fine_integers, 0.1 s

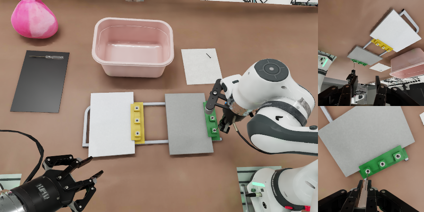R 229 -334 131, -6 -6 -100, 88 -47 -3, 10. L 65 97 318, 46 -58 -67, 78 62 0, 38. Camera 10 -9 859, 37 -11 -92, -4 -99 10
22926,-33352,13082,26738,16131,-1294,1019,6523,9676,31783,10197,21125,-4535,3760

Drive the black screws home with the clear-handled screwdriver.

23137,-33078,13476,26743,16278,-1195,0,6524,9690,31770,10203,21125,-4537,3823
